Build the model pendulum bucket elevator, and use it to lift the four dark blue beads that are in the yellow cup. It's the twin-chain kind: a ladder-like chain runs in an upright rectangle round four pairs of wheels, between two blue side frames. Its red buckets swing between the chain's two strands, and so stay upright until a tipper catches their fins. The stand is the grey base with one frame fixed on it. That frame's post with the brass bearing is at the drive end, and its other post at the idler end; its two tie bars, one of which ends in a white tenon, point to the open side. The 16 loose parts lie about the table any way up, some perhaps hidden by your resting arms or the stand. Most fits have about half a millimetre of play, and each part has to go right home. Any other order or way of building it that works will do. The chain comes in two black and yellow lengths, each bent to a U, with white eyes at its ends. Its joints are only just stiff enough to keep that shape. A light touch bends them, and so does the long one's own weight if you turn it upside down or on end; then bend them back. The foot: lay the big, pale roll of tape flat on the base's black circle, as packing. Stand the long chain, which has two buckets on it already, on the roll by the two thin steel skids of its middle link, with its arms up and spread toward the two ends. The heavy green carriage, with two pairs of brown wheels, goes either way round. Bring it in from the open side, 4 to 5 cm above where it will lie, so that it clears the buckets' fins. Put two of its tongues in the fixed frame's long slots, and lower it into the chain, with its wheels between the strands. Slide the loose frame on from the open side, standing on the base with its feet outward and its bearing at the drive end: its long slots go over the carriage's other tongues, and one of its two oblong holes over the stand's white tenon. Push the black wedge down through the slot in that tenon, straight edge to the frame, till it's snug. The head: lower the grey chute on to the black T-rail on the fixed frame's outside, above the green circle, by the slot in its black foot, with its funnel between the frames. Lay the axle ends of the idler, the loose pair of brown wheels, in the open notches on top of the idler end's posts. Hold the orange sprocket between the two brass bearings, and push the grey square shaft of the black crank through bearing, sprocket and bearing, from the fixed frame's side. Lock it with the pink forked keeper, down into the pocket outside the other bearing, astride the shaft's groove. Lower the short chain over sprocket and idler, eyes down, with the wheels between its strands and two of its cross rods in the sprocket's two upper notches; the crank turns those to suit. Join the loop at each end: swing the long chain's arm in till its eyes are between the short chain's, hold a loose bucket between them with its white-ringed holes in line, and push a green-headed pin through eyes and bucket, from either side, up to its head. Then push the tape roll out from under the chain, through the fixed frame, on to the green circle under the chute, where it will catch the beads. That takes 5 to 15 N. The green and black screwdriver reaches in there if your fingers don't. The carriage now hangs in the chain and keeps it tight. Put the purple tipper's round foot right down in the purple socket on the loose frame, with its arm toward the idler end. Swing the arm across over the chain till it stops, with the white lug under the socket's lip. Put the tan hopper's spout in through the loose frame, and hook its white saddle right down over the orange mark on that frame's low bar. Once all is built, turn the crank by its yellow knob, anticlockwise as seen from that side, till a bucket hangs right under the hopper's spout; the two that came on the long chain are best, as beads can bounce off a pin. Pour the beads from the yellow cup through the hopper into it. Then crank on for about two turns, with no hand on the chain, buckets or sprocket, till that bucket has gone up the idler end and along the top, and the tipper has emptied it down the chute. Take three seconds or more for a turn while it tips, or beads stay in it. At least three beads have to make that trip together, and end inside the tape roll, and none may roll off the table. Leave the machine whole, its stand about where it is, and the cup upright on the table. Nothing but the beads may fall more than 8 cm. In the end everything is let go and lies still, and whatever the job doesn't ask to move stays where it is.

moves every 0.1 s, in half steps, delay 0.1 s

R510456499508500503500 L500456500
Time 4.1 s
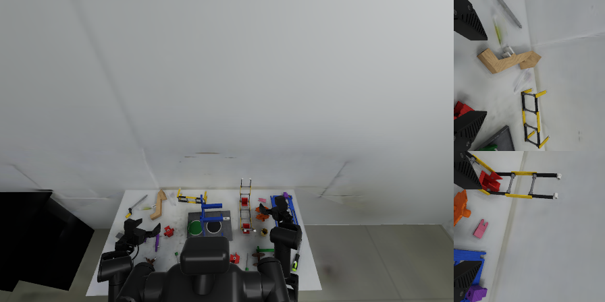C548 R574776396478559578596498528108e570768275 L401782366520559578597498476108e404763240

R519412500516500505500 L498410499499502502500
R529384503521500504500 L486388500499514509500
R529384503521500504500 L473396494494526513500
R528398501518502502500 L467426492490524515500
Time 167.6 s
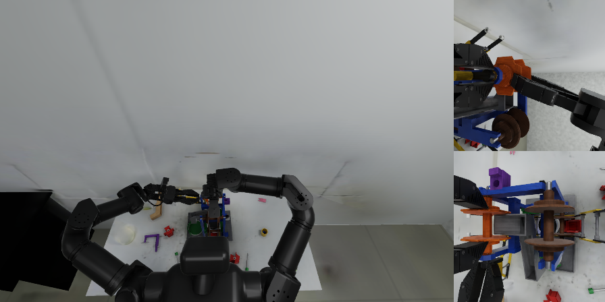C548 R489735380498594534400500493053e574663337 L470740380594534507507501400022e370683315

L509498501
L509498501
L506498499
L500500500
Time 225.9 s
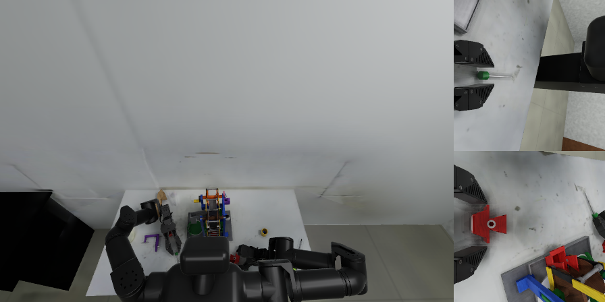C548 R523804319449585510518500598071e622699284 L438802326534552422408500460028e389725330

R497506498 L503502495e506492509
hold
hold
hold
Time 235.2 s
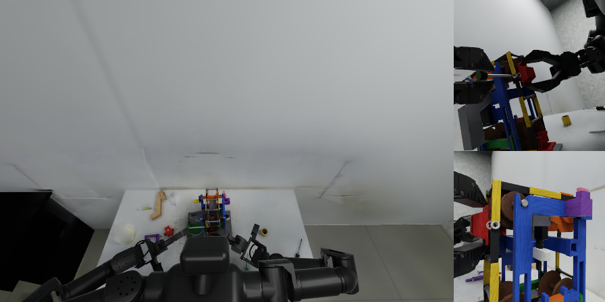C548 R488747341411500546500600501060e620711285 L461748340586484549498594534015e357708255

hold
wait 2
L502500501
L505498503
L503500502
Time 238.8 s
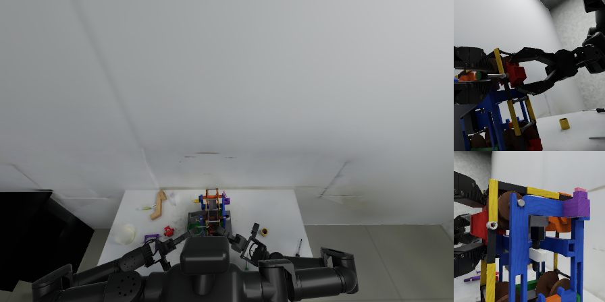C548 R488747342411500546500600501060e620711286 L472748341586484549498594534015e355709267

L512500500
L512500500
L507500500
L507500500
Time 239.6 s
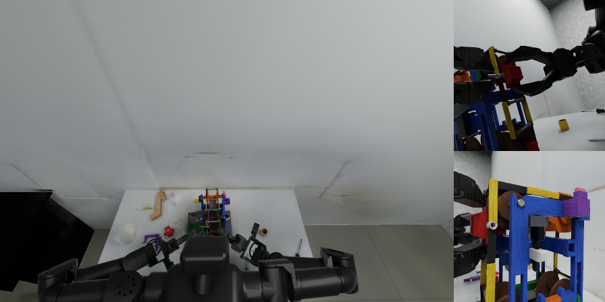C548 R488747342411500546500600501060e620711286 L475748341586484549498594534015e355710273

L512500500
L512500500
L512500500
L512500500
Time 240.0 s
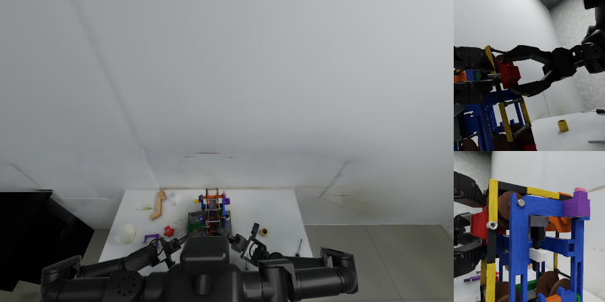C548 R488747342411500546500600501060e620711286 L478748341586484548498594534015e355710276

L512500500
L510500499
L510500499
L510500499
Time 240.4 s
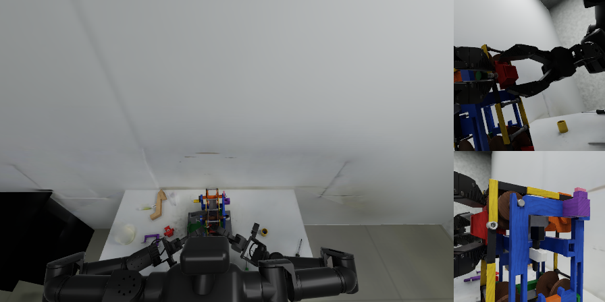C548 R488747342411500546500600501060e620711286 L480748342586484549498594534015e356711280

L512500500
L512500500
L510500499
L510500499
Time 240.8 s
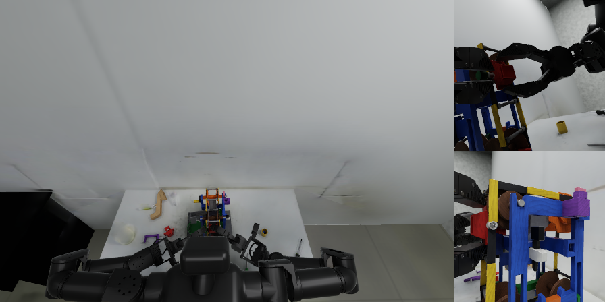C548 R488747342411500546500600501060e620711286 L482748342586484549498594534015e356711283

L507500500
L500500500
L500500500
hold
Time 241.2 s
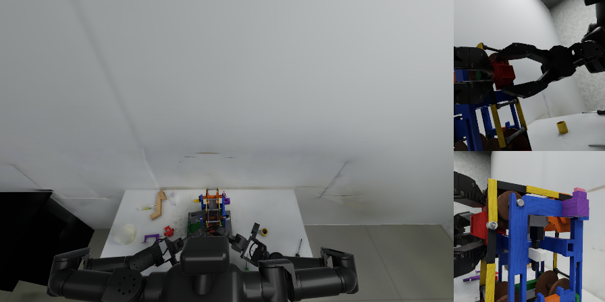C548 R488747342411500546501600501060e620711286 L483748342586484549498594534015e357711285

hold
hold
R499500497500500500514 L500500500500500500514
R499500497500500500512 L500500500500500500513
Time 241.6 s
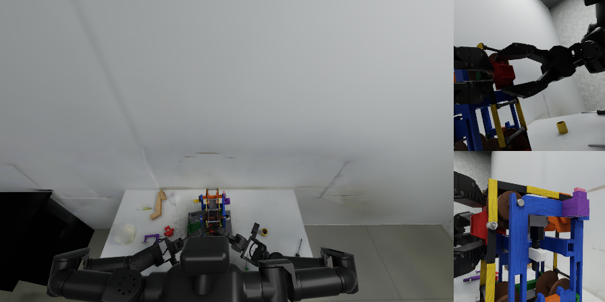C548 R488747342411500546501600501060e620711286 L483748342586484549498594534015e357711285

R499500497500500500511 L500500500500500500511
hold
hold
hold
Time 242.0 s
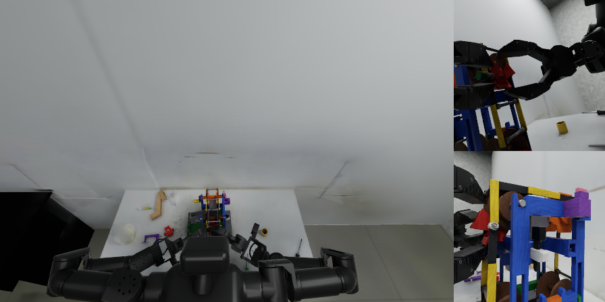C548 R488747341411500546500600501071e620711286 L483748342586484549498594534027e357711285

hold
hold
R521500490 L479504488
R543500478 L459508475
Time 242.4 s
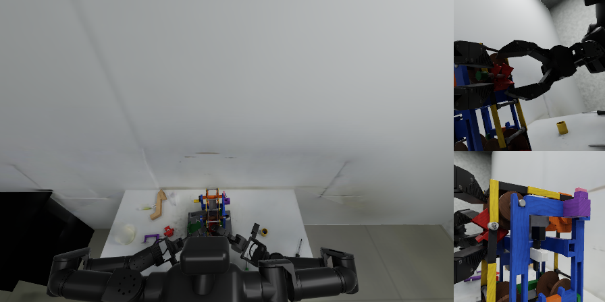C548 R489747341411499546500600502071e621709285 L482748341586484549498594534027e356711282

R556512470500504493500 L444516480500502507500
R558522466499508487500 L443520484499506516500
R552532465500514478500 L448518502502512526500
R547542464503520471500 L456520512504514531500
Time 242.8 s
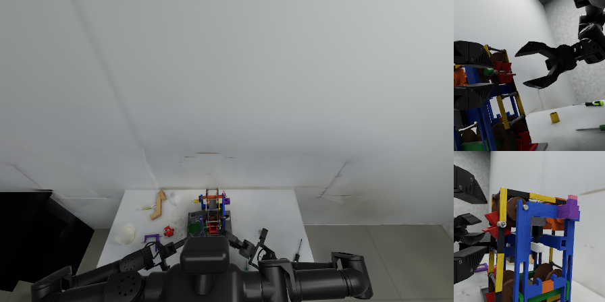C548 R499749336413504550507600503071e622698280 L473752336589492544493594532027e356709265

R541546460503522471500 L461518520504516534500
R539550459500522471500 L465518517501516534500
R536550459499520473500 L465518520501516534500
R538550460500520471500 L465518517502518533500e494486532
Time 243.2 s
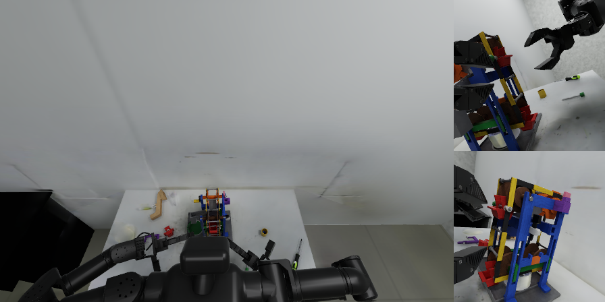C548 R507755330423517561527596506071e623697278 L466756337593511534477591533027e356708261

R538552460501522469500 L465518517502518533500
R536550459500522471500 L466522516501516534500
R535548458501520472500 L466520516501518534500
R535548461504520472500 L467518517501518532500
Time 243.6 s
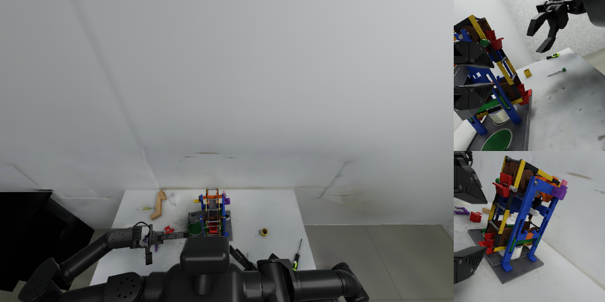C548 R516765323442533574550587501071e621713274 L459762339591537520458583537027e355705269

R535548461504518472500 L466518519501516532500
R535544465505518470500 L467520517500518533500
R536544466506520468500 L467518517501518534500
R534544467506518468500 L467518517502518533500
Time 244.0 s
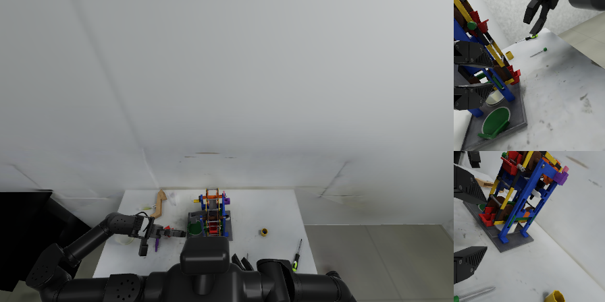C548 R524774315461541583568574495071e616726269 L452767341581558508445571543027e355703281

R531544468505514467500 L468520515501518532500
R530542469506510466500 L468520515500518533500
R526542472505502463500 L468518515500518533500
R522542474504498462500 L467518517501516532500
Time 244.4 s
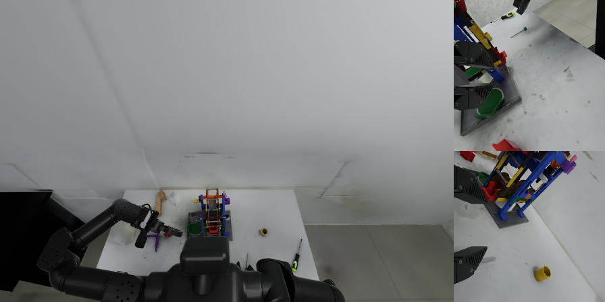C548 R530781310478544587581558491071e613733264 L446772343568574499437559550027e358701293

R519538474504496462500e496496469 L466520516501516532500
R516536475504494462500e497494465 L466522511498518532500e529494565
R520538473503494463500 L467522510497518534500e534494565
R520538473503494463500 L471522512498518532500
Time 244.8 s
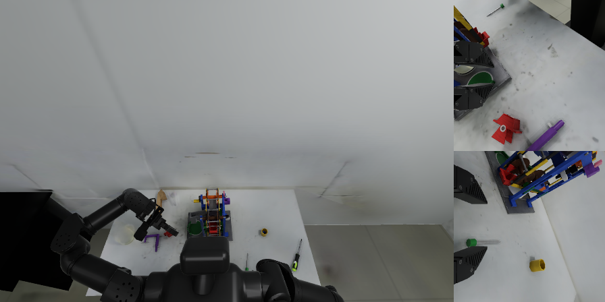C548 R534790304489547588595532495071e611733258 L438776346545589490431541559027e364698308

R519538474504492462500 L469524511498518532500
R519538474504492462500e491496463 L466524511500518533500
R512522486503496478500e492492461 L465524510499518535500
R507510493500500493500 L463522509497516534500
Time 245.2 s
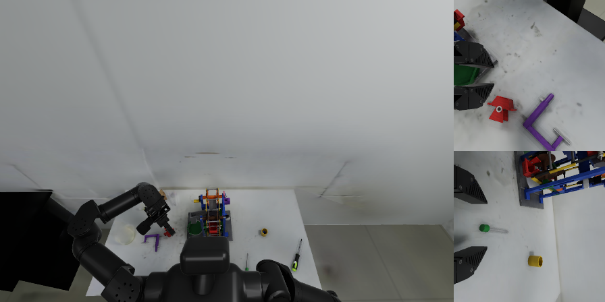C548 R537797299496547588600508500071e610733255 L431781348521597485432525568027e372695320

L463522512497516534500e554460550
L462522511499518535500e560456547
Re497488476 L463520512501516532500
Re497486472 L467518510500512526500
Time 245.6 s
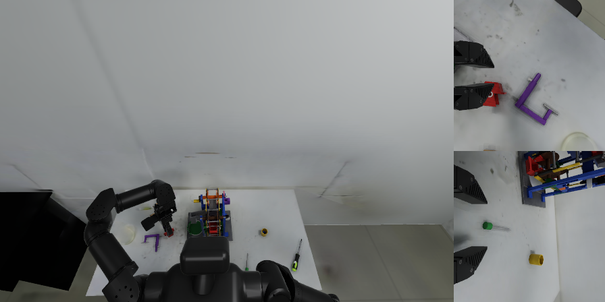C548 R538797298496547588600506501071e610732252 L425786350496598483437511577027e383689330

R505502496 L476514508498510521500
L486508503498506513500e532472516
L487508501500504512500e533468512
Re496486473 L482504505501506513500
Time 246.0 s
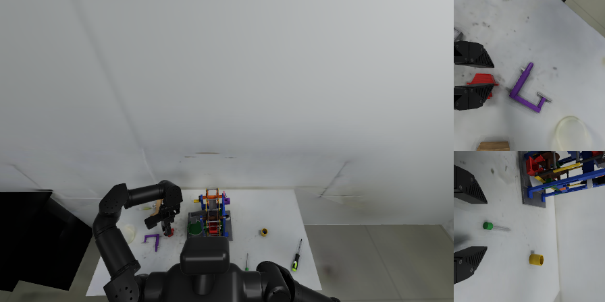C548 R538798298497547588600506500071e609731249 L421788351483597482440504580027e391686335

Re496484469 L482506505500506512500
R504500498 L484506506500506512500
L485508505500506512500e537476513
L487510501500506512500e540470512
